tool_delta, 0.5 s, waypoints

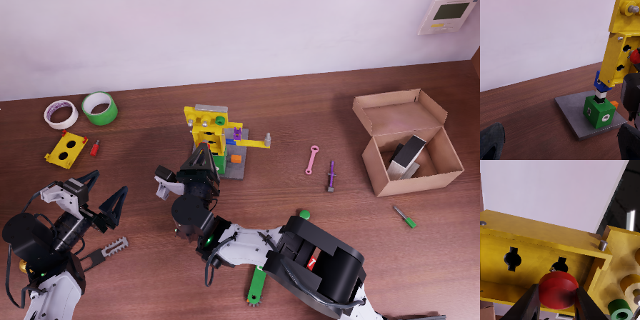R -92 705 396, 11 -3 99, -22 -98 0, 25. L -291 704 319, 49 8 87, 87 -7 -49, 76. Camera 919, -2 88 47, 100 2 0

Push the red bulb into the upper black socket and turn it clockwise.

R496499496500501560475 L500500500500499500501
